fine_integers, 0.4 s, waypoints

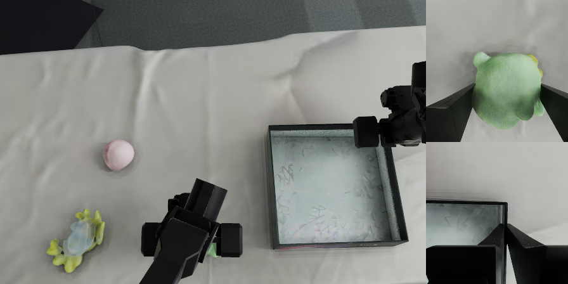R 523 -367 69, 22 -1 -98, -7 -100 0, 2. L 359 67 41, 20 -3 -98, -12 -99 0, 69. Camera 204 46 944, 37 -4 -93, -11 -99 0
52312,-36732,6919,31151,-1030,3490,202,35935,6732,4138,31067,-1865,3125,6948

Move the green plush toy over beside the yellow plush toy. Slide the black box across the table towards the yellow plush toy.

51355,-35241,6781,31225,-760,3224,0,35901,6750,5708,31078,-1849,3103,6433
